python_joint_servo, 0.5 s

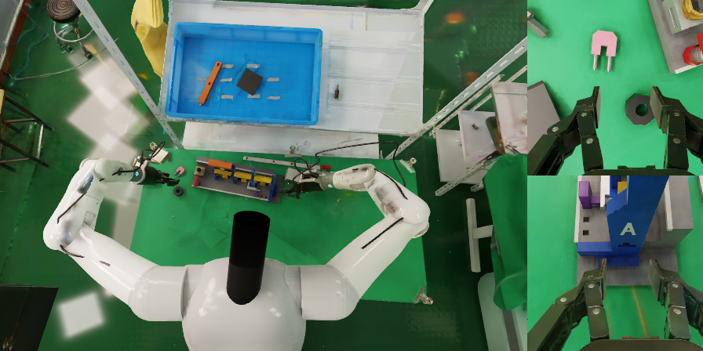R joints 104 -40 -112 67 -32 -44 -7, 396 -129 62, 13 63 -76, 98 -20 0, 42. L joints -104 30 80 -68 84 68 -65, 429 333 72, 21 -26 -94, -50 -86 13, 49. Camera 40 -42 1347, 30 -1 -95, -1 -100 1
right.servo_j([1.824, -0.702, -1.953, 1.173, -0.561, -0.771, -0.129])
right.gripper.move(0.042)
left.servo_j([-1.821, 0.517, 1.397, -1.190, 1.458, 1.188, -1.130])
left.gripper.move(0.049)

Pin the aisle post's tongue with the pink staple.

left.servo_j([-1.824, 0.553, 1.408, -1.214, 1.547, 1.113, -1.060])
left.gripper.move(0.050)
